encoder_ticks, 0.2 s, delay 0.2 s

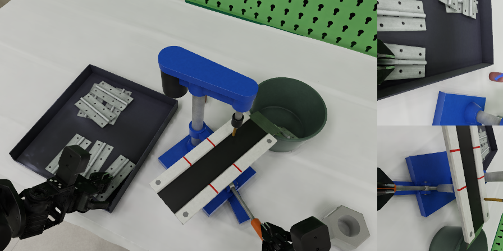R joints 11 -45 11 -123 -24 42 27, 410 -181 121, 49 59 -64, 76 -64 0, 0. L joints 26 25 -5 -127 31 51 16, 369 219 37, 69 -11 -71, -15 -99 1, 7. Camera 216 -96 772, 46 23 -86, 45 -89 0
2177,1536,2175,649,1778,2525,2358,0,2348,2338,1989,604,2402,2629,2233,7

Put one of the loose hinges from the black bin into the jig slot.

2177,1536,2175,649,1778,2525,2358,0,2271,2288,2035,450,2496,2855,2321,0
